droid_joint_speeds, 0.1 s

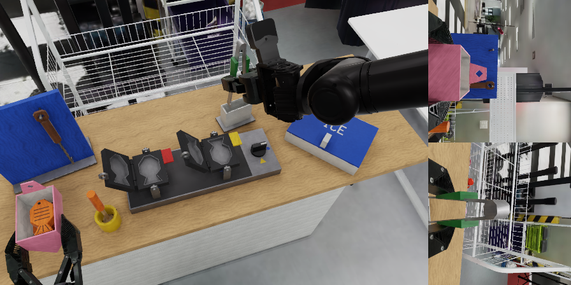R joints -117 -29 141 -95 -138 -8 -34, 689 -150 264, 81 5 -59, 8 -100 2, 33. L joints -2 74 -56 -116 31 -42 59, 454 308 257, 98 3 19, 3 -100 0, 69. Camera 155 77 835, 53 -17 -83, -30 -95 0

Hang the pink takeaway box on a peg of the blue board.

[-0.01, 0.00, 0.00, -0.02, 0.01, 0.00, 0.00, 0.67, -0.16, -0.03, 0.07, 0.10, 0.29, 0.08, -0.18, 0.71]
